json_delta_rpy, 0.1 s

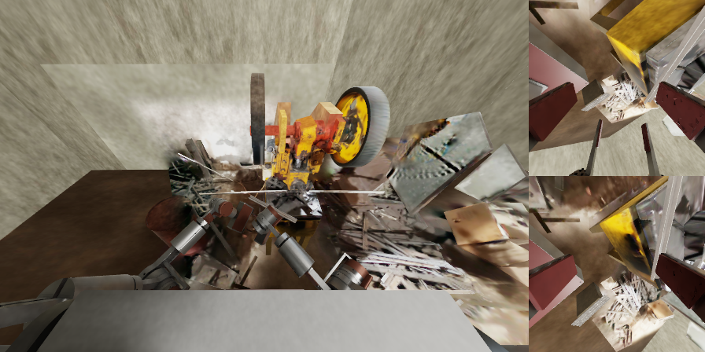R 481 -35 73, 42 -20 -88, 75 -48 47, 84. L 523 68 66, 14 -55 -83, 81 -42 41, 84. Base. Camera 58 0 886, 74 0 -68, 0 -100 0

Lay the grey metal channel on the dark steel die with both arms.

{"base": {"forward": 4.4, "left": 1.9, "turn_left": 0.0}}
